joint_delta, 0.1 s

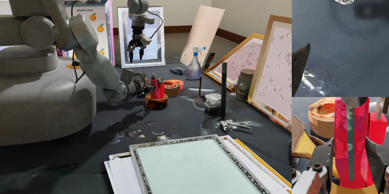R joints -38 75 -51 47 39 36 6, 463 81 110, 71 67 -23, 68 -73 -4, 29. L joints -44 -72 138 -88 -113 23 7, 411 257 202, -7 5 -100, -77 -64 2, 80. Camera 158 -1218 600, 19 91 -38, 98 -20 0

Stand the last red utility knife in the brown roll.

R485524538452482511472471 L500500500500500500500501
